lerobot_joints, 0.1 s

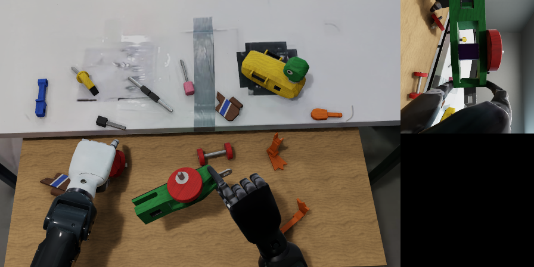R joints -9 -14 32 1 -77 -4 -50, 392 -33 130, 75 64 -20, 11 18 98, 51, tips 0 95 172, 1 163 187, -13 98 116, -31 103 119, -51 105 116. L joints -15 20 -12 -8 82 5 -34, 470 202 -24, 31 -23 -92, 92 -19 35, 80, tips 35 74 178, 35 166 183, 37 94 119, 53 96 115, 70 102 111. Camera 126 -17 905, 42 2 -91, 4 -100 0
{"right_j1.pos": -8.7, "right_j2.pos": -14.2, "right_j3.pos": 32.2, "right_j4.pos": 1.2, "right_j5.pos": -77.0, "right_j6.pos": -4.0, "right_j7.pos": -49.6, "right_grip.pos": 58, "right_thumb_x.pos": 0.3, "right_thumb_y.pos": 95.0, "right_thumb_z.pos": 172.0, "right_index_x.pos": 1.2, "right_index_y.pos": 162.9, "right_index_z.pos": 187.3, "right_middle_x.pos": -13.1, "right_middle_y.pos": 97.9, "right_middle_z.pos": 116.4, "right_ring_x.pos": -30.8, "right_ring_y.pos": 102.8, "right_ring_z.pos": 119.0, "right_little_x.pos": -51.4, "right_little_y.pos": 104.5, "right_little_z.pos": 115.5, "left_j1.pos": -14.6, "left_j2.pos": 19.9, "left_j3.pos": -11.7, "left_j4.pos": -7.8, "left_j5.pos": 82.4, "left_j6.pos": 5.1, "left_j7.pos": -33.8, "left_grip.pos": 94, "left_thumb_x.pos": 34.8, "left_thumb_y.pos": 74.0, "left_thumb_z.pos": 178.4, "left_index_x.pos": 34.7, "left_index_y.pos": 166.1, "left_index_z.pos": 183.0, "left_middle_x.pos": 37.2, "left_middle_y.pos": 94.0, "left_middle_z.pos": 118.8, "left_ring_x.pos": 53.3, "left_ring_y.pos": 96.2, "left_ring_z.pos": 114.9, "left_little_x.pos": 70.4, "left_little_y.pos": 102.2, "left_little_z.pos": 111.4}

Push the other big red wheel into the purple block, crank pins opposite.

{"right_j1.pos": -8.4, "right_j2.pos": -14.1, "right_j3.pos": 32.3, "right_j4.pos": 1.3, "right_j5.pos": -77.0, "right_j6.pos": -3.9, "right_j7.pos": -49.4, "right_grip.pos": 2, "right_thumb_x.pos": 0.7, "right_thumb_y.pos": 94.5, "right_thumb_z.pos": 172.2, "right_index_x.pos": 1.2, "right_index_y.pos": 162.5, "right_index_z.pos": 187.3, "right_middle_x.pos": -13.1, "right_middle_y.pos": 97.9, "right_middle_z.pos": 116.4, "right_ring_x.pos": -30.8, "right_ring_y.pos": 102.8, "right_ring_z.pos": 119.0, "right_little_x.pos": -51.4, "right_little_y.pos": 104.5, "right_little_z.pos": 115.5, "left_j1.pos": -14.6, "left_j2.pos": 19.7, "left_j3.pos": -12.0, "left_j4.pos": -6.9, "left_j5.pos": 82.5, "left_j6.pos": 4.9, "left_j7.pos": -32.4, "left_grip.pos": 100, "left_thumb_x.pos": 34.8, "left_thumb_y.pos": 74.1, "left_thumb_z.pos": 178.4, "left_index_x.pos": 34.8, "left_index_y.pos": 165.9, "left_index_z.pos": 183.1, "left_middle_x.pos": 37.2, "left_middle_y.pos": 94.0, "left_middle_z.pos": 118.8, "left_ring_x.pos": 53.3, "left_ring_y.pos": 96.3, "left_ring_z.pos": 114.8, "left_little_x.pos": 70.4, "left_little_y.pos": 102.2, "left_little_z.pos": 111.4}
